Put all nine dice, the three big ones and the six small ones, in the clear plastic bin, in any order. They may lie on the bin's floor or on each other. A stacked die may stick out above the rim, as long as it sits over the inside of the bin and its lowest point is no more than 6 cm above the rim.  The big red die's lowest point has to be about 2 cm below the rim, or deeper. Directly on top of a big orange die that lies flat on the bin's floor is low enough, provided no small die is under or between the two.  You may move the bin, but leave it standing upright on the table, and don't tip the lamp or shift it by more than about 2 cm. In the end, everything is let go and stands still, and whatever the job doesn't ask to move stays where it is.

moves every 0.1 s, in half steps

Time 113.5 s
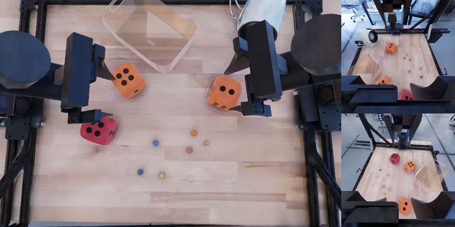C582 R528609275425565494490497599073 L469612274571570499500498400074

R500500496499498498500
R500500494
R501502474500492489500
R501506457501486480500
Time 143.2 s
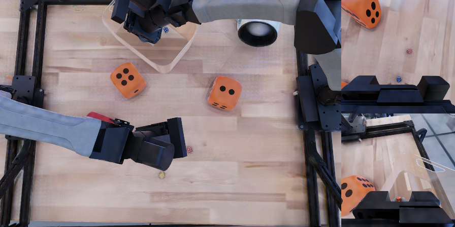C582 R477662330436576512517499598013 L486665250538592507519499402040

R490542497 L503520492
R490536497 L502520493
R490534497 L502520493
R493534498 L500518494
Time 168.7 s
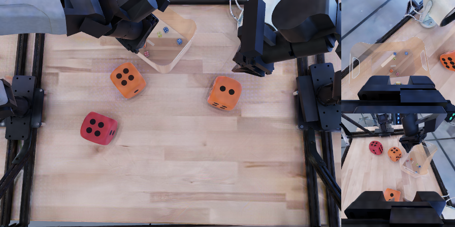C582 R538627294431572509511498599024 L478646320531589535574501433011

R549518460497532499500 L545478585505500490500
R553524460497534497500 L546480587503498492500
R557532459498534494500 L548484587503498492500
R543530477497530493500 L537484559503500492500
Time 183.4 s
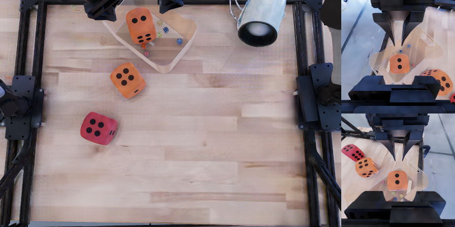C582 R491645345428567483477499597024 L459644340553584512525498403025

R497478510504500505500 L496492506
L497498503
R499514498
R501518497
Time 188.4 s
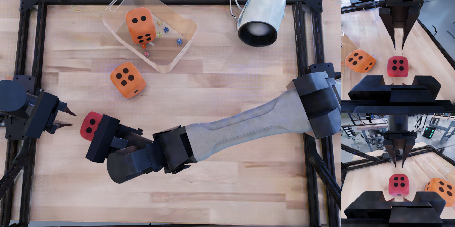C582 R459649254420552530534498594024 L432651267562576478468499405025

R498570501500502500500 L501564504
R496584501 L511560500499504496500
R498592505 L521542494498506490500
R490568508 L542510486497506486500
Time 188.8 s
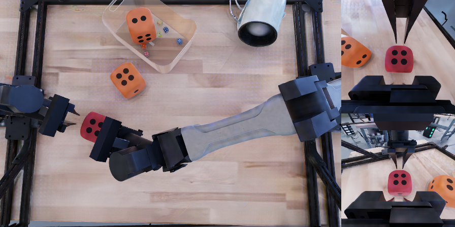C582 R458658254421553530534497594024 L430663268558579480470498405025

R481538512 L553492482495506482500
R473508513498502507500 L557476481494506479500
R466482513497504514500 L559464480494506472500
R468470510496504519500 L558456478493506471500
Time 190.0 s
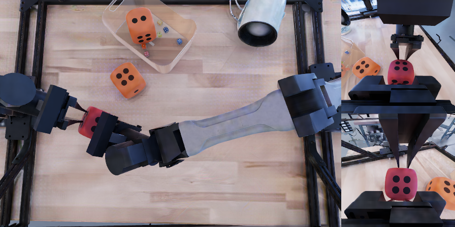C582 R458656257422555530533496594024 L441646268567571480472500404025

R499352548494486519500 L532426516498496490500
R510350567496478519500 L551408534498490488500
R522348579497472516500 L565398546499484487500
R515368567498476518500 L561406537500488483500
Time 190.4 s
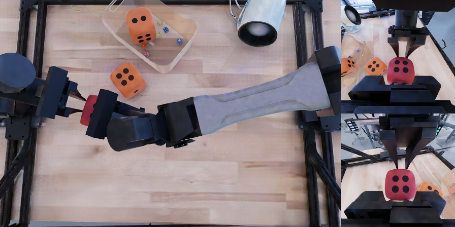C582 R463643267421558522525497597024 L445638276566574488483499401025

R513372563498474518500 L562410534501488480500
R509378558500474522500 L561416532500490478500
R517382568501472519500 L571410541500486478500
R511390562501478521500 L567418536500488477500
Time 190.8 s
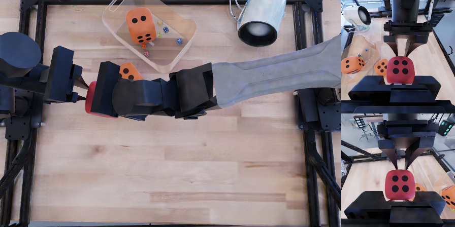C582 R468635275422561512513498599024 L449632282565576494492499400025

R514396565501474521500 L573422539502486476500
R517406566503472520500 L578430541500484477500
R525408576503468520500 L588432550500480478500
R514410565504474522500 L578434541501484474500
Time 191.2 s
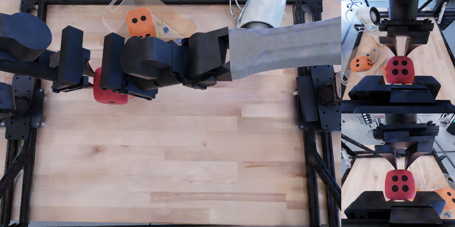C582 R473632283423564503503499600024 L453630288564577500501500400025

R517416566507472523500 L583434543500482472500
R519424566508468521500 L588438546499480470500
R530432572509464518500 L602440553499478470500
R522434562509470518500 L594440544501482470500
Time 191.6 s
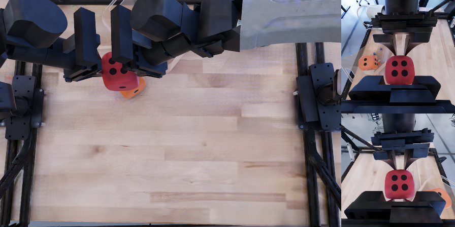C582 R478630293425566493491501600024 L457630295561579508513500401025

R524436564510470520500 L597436547502482467500
R527436560512466519500 L602434549502480467500
R534438566511462517500 L611434556502478467500
R525440555511468517500 L602434549502482467500
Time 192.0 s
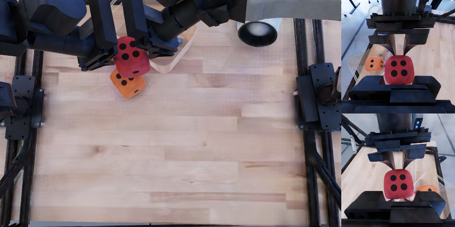C582 R486631306429569484480501598024 L465630303558579517526502404025

R523442555511466517500 L601438552504480464500
R524442553511462517500 L602440553504478466500
R528446558510458515500 L606446565503474469500
R517454545510464515500 L595448554504480471500
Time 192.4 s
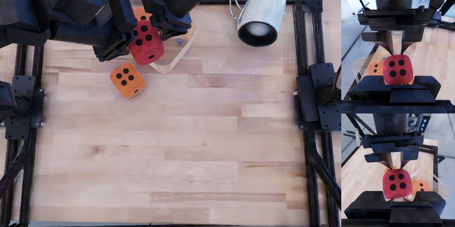C582 R493628317432570478469500595024 L473630310558578524537501407025

R514480542508466514500 L590462556504480471500
R512512536506464511500 L587478555505478473500
R517536534502460506500 L592492561505476474500
R512558525502464506500 L586510557505480474500
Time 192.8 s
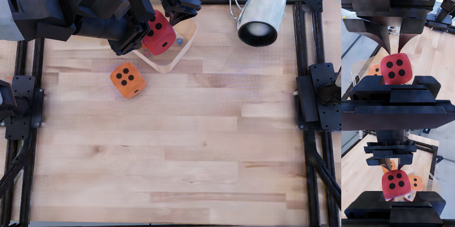C582 R497630325435571474460497592024 L478634314556579527544500410025

R504566516501470508500 L577518552508482471500
R497554503501476513500 L568510543508486471500
R488568492501480513500 L554528531507492474500
R481578490501484513500 L543546522507494478500
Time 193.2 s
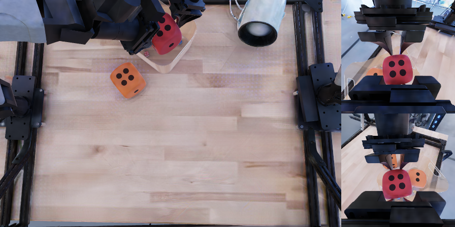C582 R502641329440574469453499588024 L483643318556576532550499413025

R474564493501486515500 L537536518506496481500
R475552497501490515500 L532528516504496483500
R480540497503492514500 L529516515503498486500
R481524496503492514500 L528504513503498486500
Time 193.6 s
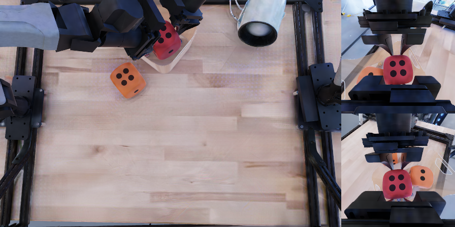C582 R502650328441574468452499587024 L483652318556576532550499414025

R481516496502492512500 L528498513503498486500
R496514501504496505500 L508500503500498494500
R510518505506498498500 L490508495496498501500
R512518504 L489506493495498504500
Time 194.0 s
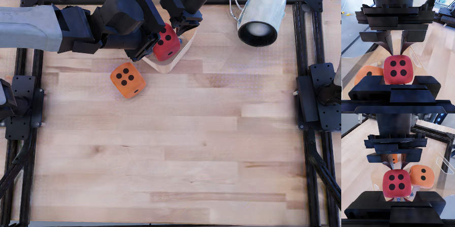C582 R502651329441574468451499587024 L482654318555577532550499414025

R520510507 L484496491
R526502507 L476486488495500504500
R531472509 L470458484496500501500
R538444511 L467428480
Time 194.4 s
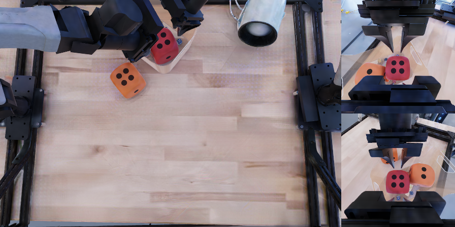C582 R504652329443575468451500587024 L480653317554579531551500414025

R533442509 L475428486
R519440506504496505500 L486446490
R508444503505496509500 L494468496
R504450500506496511500 L499476496
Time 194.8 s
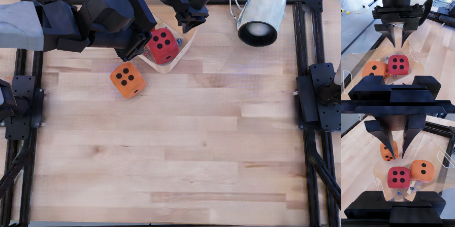C582 R507651330445577467451502587024 L477648316553579531551500414025

R503454501506496511500 L503474497
R503454501506496511500 L505472496
R503460501505498509500 L507472497
R502476499502498506500 L506476500500500494500
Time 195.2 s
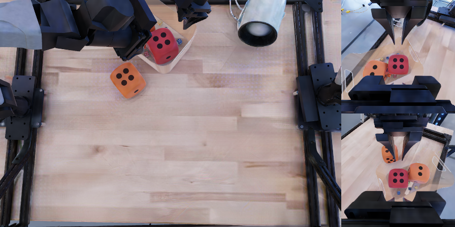C582 R507644331442575469450497587024 L477646316553579531551499414025

R502496499 L504482500
R503512497 L502492499
R502514495
R500514496
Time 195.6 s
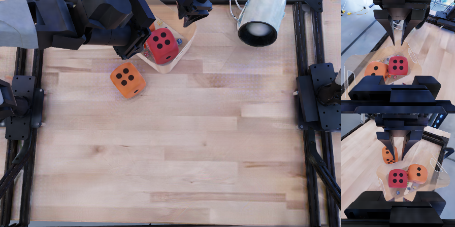C582 R507643331441575469450496587024 L477645316554578531551499414025

R500514496
R501514497
R501514497
R501514497
R501514497
R501512497
R504508499 L499500498
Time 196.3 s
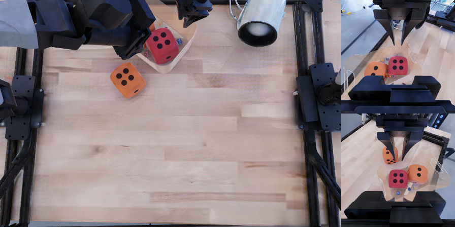C582 R507643331441574469450497586024 L477645316554578531551499414025

R504502500 L497500499
R511472500499504498500 L489488493
R515444501500508500500 L479478491500504500500
R505402485500528504500 L464460484502518499500
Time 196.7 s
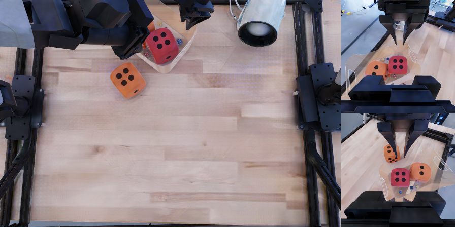C582 R509644329444576467451501587024 L476642315555578530550498414025

R489360470501548508500 L454450479502532499500
R463332443504576516500 L439452474503556503500
R441324418507594519500 L427464472503574507500
R417376399506606521500 L427482470504590511500
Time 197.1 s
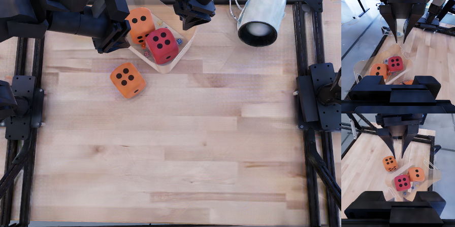C582 R505626319436575485477500597024 L470631314564574518530498405025

R407440403503616520500 L431494466504600511500
R406510420500622517500 L447510467504608509500
R409552436500622517500 L459516471504612505500
R405578446503620518500 L469544475503614501500
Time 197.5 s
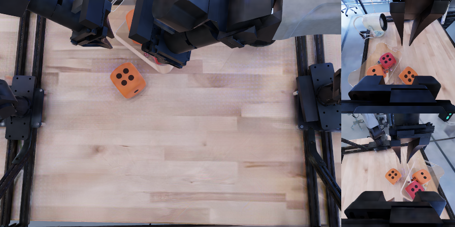C582 R492628299434574516522499598024 L463629313564576490484500401025

R405592446505618518500 L472578476501614502500
R405580446508610521500 L470606477497608503500
R407558446510604526500 L468608478498602501500
R437532468510582526500 L479584484499584496500
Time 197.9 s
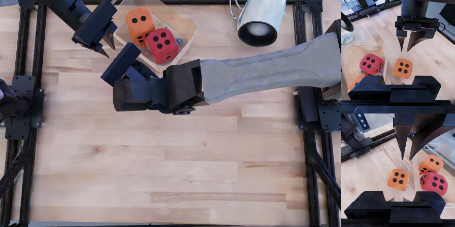C582 R478647285448572545562496578024 L460643311549577459440496420025

R464520490508564521500 L486560490502566493500
R495504510508542514500 L494534496503544490500
R498488522507528512500 L497520499502528493500
R496480519506518511500 L498516501500516496500
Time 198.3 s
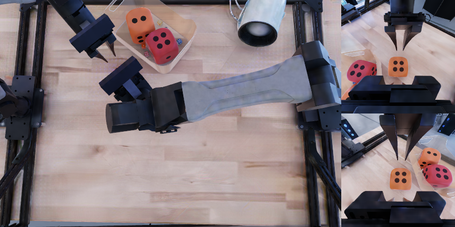C582 R476652283454569555575497566024 L459647309542576451424499434025

R494480513505512509500 L499516503499510498500
R493480511505510507500 L499518503498506501500
R493480509505508509500 L497518503
R490482508503506507500 L496518501
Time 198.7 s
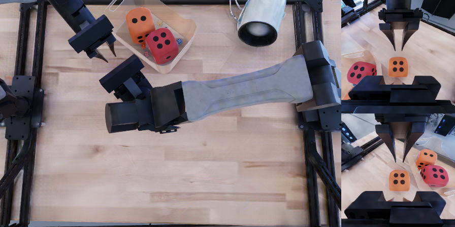C582 R476650284455568558578497563024 L460648309541576450423500436025

R495492504502504506500 L498514501
R494494502 L498508501
R496494500
R495496498
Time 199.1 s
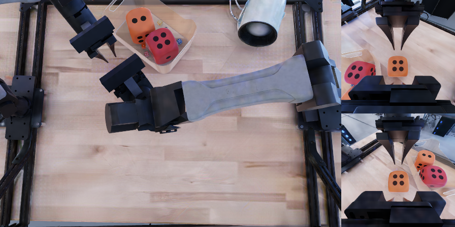C582 R476650285455567560579498562024 L459649310540576449422499437025

R495496498
R495496498
R495496498
R495496498
R497496497
R497498497
hold
R497506499 L500508500
R500514500 L500516500
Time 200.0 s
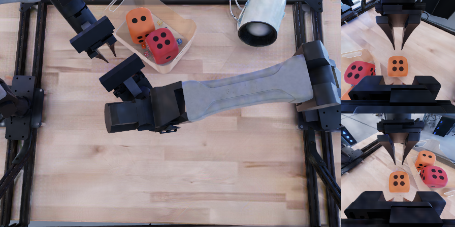C582 R475649285454566560579499562024 L459649310540576449422499437025

R500542500 L501542502
R505572502 L503568503
R508584505500498494500 L504576500
R507580508500498494500 L511568502
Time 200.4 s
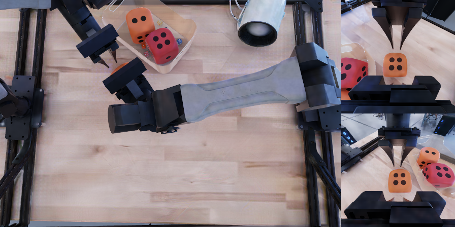C582 R475654285453566559579500562024 L458657308537575446422494437025

R495556515 L523538500507500491500
R491542523 L534518494509500490500
R491528527503500497500 L532506490503498490500
R490518525504502499500 L530500482498500490500
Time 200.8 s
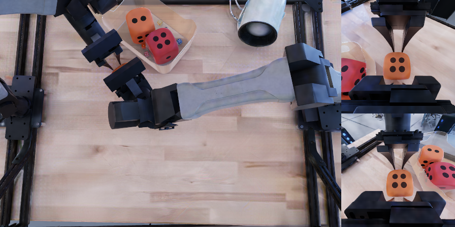C582 R473659287453565560579501561024 L460661308539576447422496437025

R486504518508502503500 L524494480493498488500
R485494516509502507500 L523492481491498486500
R489482515508502505500 L519480482492498490500
R490470514508502505500 L518466485494500489500
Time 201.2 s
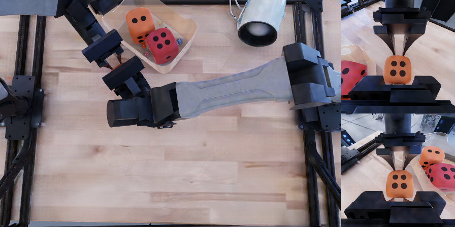C582 R472659288453564561580502560024 L461660307541573445422496437025

R492438514508502503500 L518432485494500489500
R495408515508502503500 L518400485494500489500
R497380516508502503500 L519366488496500489500
R503368518509502501500 L520348486499500485500
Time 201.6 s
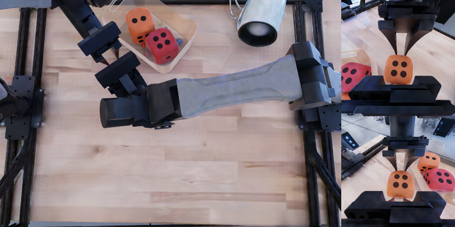C582 R471648287452563560579502561024 L461651307540573445423494437025

R508366527507500502500 L519348488499496485500
R513372536507496502500 L517356487497494486500
R528414558507486495500 L517384494495484491500
R540434577505476492500 L520408501491474493500
